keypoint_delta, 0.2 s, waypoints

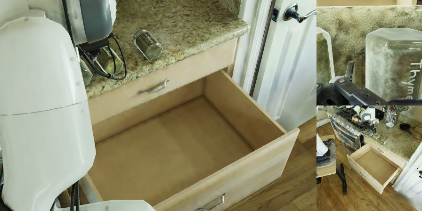R -238 828 874, 1 100 0, -87 1 -49, 88. Camera 852, 0 74 67, 100 0 0

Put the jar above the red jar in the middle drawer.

R500500500465500480535500520
